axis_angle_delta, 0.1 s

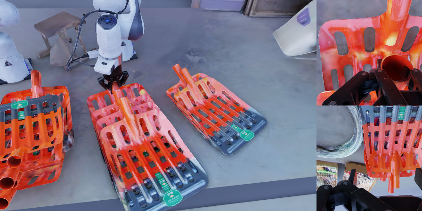R 346 -362 398, 49 -2 -87, 0 100 -2, 88. L 452 143 119, -11 1 -99, -6 100 1, 29. Camera 1268 -22 809, -65 31 -69, 40 92 4

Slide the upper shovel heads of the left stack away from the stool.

left position: 4.0 1.2 2.5; rotation: -0.06 -0.99 0.15 3.3; gripper: 0.0
